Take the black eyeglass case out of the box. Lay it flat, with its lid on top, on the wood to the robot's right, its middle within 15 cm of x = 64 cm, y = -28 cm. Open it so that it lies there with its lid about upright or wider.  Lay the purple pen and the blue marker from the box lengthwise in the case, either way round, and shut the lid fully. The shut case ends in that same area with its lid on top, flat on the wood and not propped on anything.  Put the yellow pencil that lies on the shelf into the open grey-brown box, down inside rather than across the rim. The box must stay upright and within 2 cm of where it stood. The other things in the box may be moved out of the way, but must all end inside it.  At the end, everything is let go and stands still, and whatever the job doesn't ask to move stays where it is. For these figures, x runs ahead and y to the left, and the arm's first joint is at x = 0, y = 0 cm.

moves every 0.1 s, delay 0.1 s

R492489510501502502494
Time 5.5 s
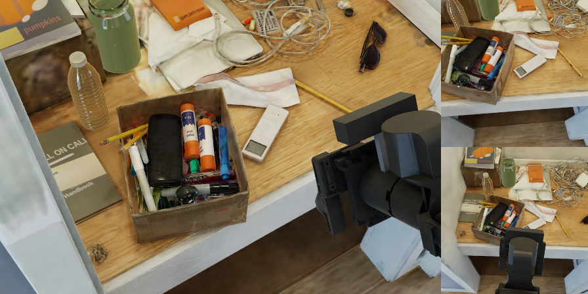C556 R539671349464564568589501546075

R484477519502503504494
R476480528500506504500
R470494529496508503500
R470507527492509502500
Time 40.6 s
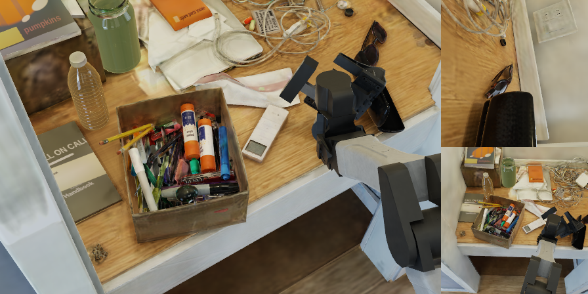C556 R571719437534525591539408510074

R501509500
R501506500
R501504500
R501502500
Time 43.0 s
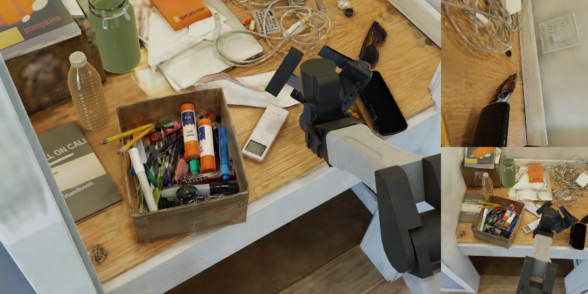C556 R562711436531532590541410518069

R474422495508499527500
R477428499511499524500
R474426496511499526500
R472431489507499527500
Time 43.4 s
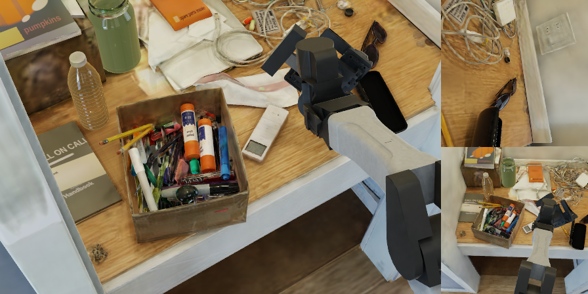C556 R558703433527538589554418518069

R464437484505500529500
R456436483507501530500
R459440487509501527500
R457447486508501525492
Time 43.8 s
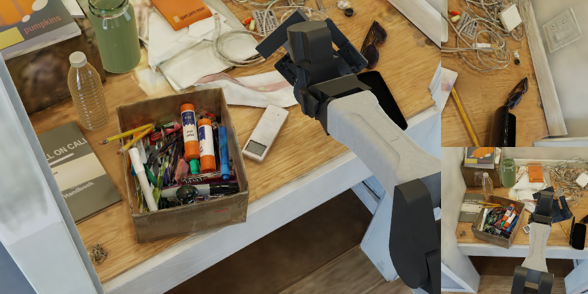C556 R549696427521547586571432520069

R458455484506502523492
R456460482504502522500
R453461480504503522494
R453464479504503522491
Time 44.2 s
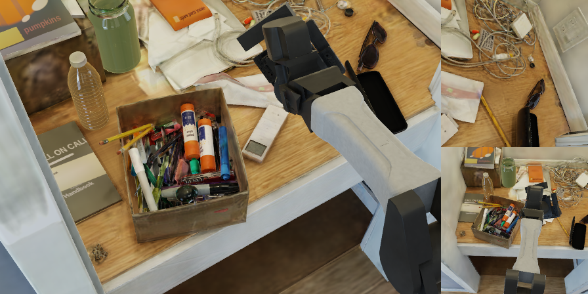C556 R537693421516553583580444520053

R455470478502504521500
R470473485503504517500
R470473486503505517492
R470479481500505516492
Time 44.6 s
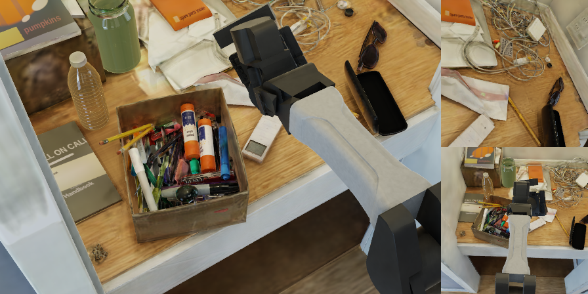C556 R526691414511556582586454520049

R464480476499506517500
R469484483501504514500
R469488482500505513491
R472492477498506513493
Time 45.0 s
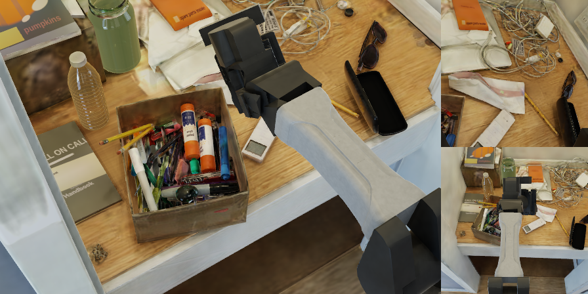C556 R517688407508560580591464518041

R469490474498507514500
R465487470498508515489
R464484468498508516486
R467484471499508515500
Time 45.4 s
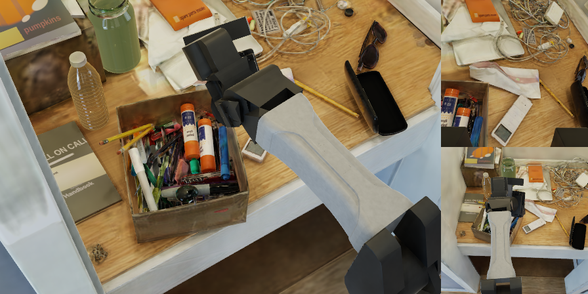C556 R509688397507565576595472515024

R472491473498508513500
R475499475497508511500
R481512482496507507500
R485521489496506504500
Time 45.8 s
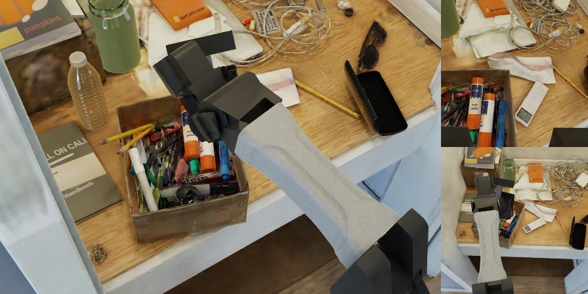C556 R500689387506569572597480511023

R491516495497504503500
R497514496497503501500
R499510496497502500500
R500511495497502499500
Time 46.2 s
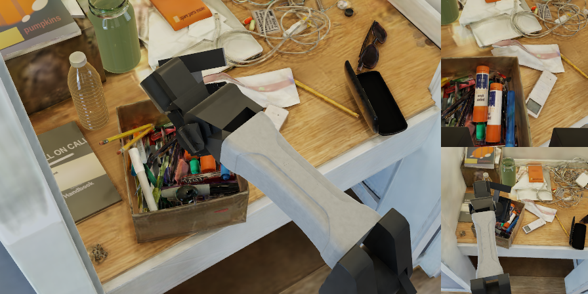C556 R498695386508572569598480509023

R500514495496501499500
R499512495496501499500
R499510494497501499500
R499509495497501500500
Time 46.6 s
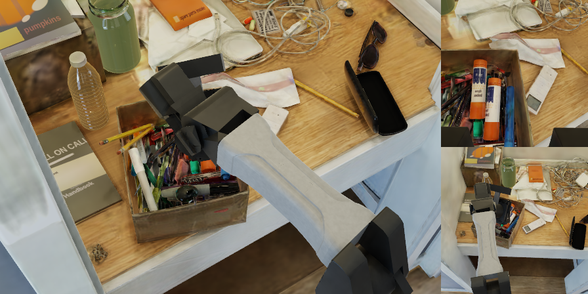C556 R499700386511574567597476509023

R498506495
R498507495498501500500
R498506495
R498501496
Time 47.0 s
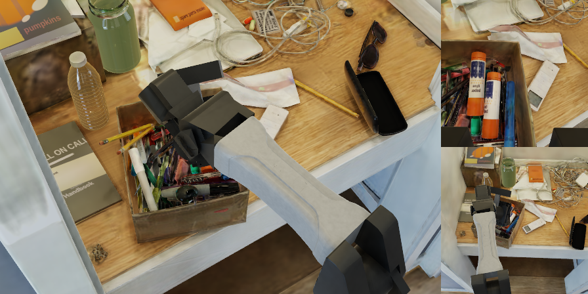C556 R499703385512574566596475510023

R498499496
R498498496
R498499496
R498499496
R498499496
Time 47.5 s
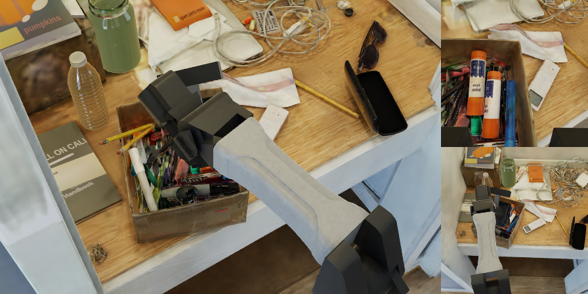C556 R499703385513575565597476509023

R499499497
R499498498
R500498499
R499497500
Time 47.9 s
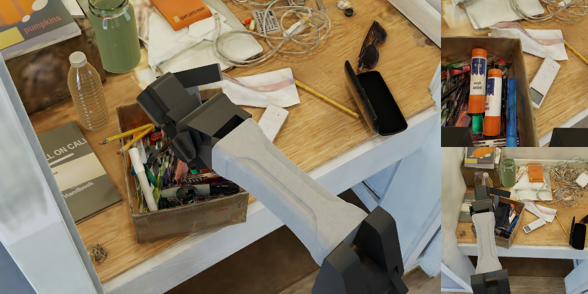C556 R499703384513575565597476509023

R499498500
R499497500
R499497501
R499497501
R499497501
R499497501
R499498501
R499498501
R499498501
R499497501
R499497501
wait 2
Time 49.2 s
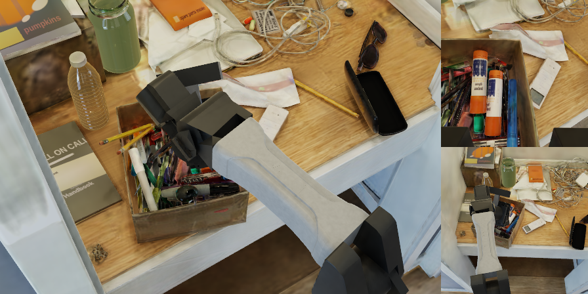C556 R499702385512575565597477509023

R501502499
R501502499
R502504501
R504506503
R504510505
R505514507498500499500
R506516506498500498500
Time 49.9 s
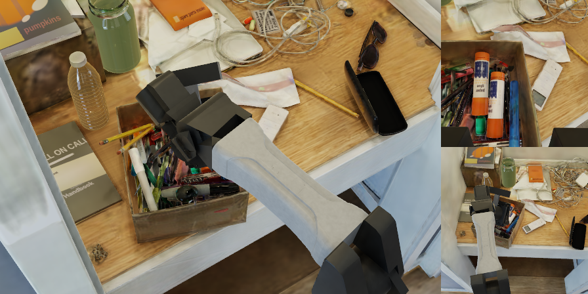C556 R498703385511575566597478509023

R505519508498500498500
R507523510498500497500
R508527510497500497500
R509527510497500497500
